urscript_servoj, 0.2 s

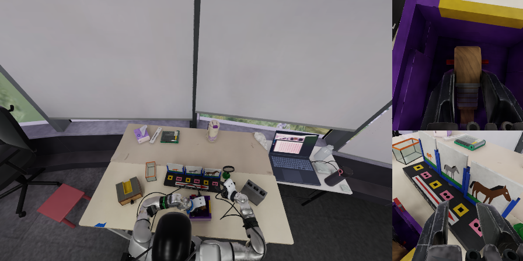R joints -20 -83 19 -3 68 6 37, 329 -180 156, 62 71 -34, 76 -65 0, 29. L joints -63 19 -58 -12 -67 68 15, 229 -96 33, 18 -58 -79, -96 -28 -2, 26. Camera -56 -62 1019, 67 3 -74, 8 -100 3
servoj([-0.3493, -1.4512, 0.3384, -0.0462, 1.1913, 0.1077, 0.6440]) # right
rq_move(162) # right
servoj([-1.0925, 0.3371, -1.0080, -0.2096, -1.1640, 1.1786, 0.2545]) # left
rq_move(173) # left

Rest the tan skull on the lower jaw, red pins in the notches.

rq_move(160) # right
servoj([-1.1085, 0.3288, -0.9602, -0.2220, -1.2197, 1.2320, 0.2919]) # left
rq_move(255) # left
